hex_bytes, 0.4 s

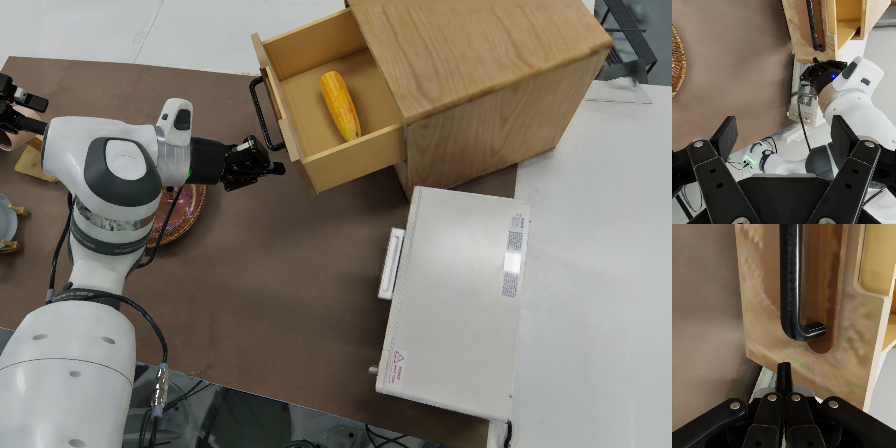R -223 657 369, 68 70 21, 67 -71 21, 0. L -556 498 405, 76 64 -10, 64 -77 -8, 84. Camera 925, -16 92 36, 98 18 0

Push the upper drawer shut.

7FC95C96C7F97F8803FEF8008008008008008000A3
